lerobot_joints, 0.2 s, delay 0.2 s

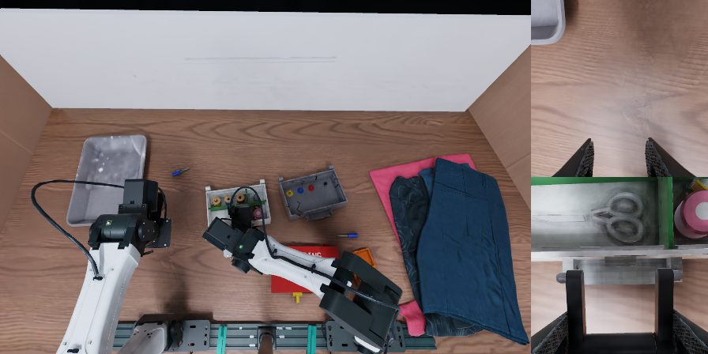R joints 60 110 70 -31 18 48, 256 79 59, 44 11 -89, 15 -99 -5, 55. L joints 0 68 56 -64 -12 2, 232 294 172, 24 23 -94, 5 -97 -22, 30. Camera 41 18 876, 45 -1 -89, 0 -100 1
{"right_j1.pos": 60.0, "right_j2.pos": 110.0, "right_j3.pos": 70.2, "right_j4.pos": -30.8, "right_j5.pos": 18.4, "right_j6.pos": 48.2, "right_grip.pos": 60, "left_j1.pos": 0.4, "left_j2.pos": 68.4, "left_j3.pos": 56.3, "left_j4.pos": -63.5, "left_j5.pos": -12.5, "left_j6.pos": 2.1, "left_grip.pos": 33}

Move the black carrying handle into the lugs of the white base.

{"right_j1.pos": 60.0, "right_j2.pos": 113.4, "right_j3.pos": 70.1, "right_j4.pos": -29.5, "right_j5.pos": 18.4, "right_j6.pos": 48.2, "right_grip.pos": 47, "left_j1.pos": 0.4, "left_j2.pos": 68.4, "left_j3.pos": 56.3, "left_j4.pos": -63.5, "left_j5.pos": -12.5, "left_j6.pos": 2.1, "left_grip.pos": 33}
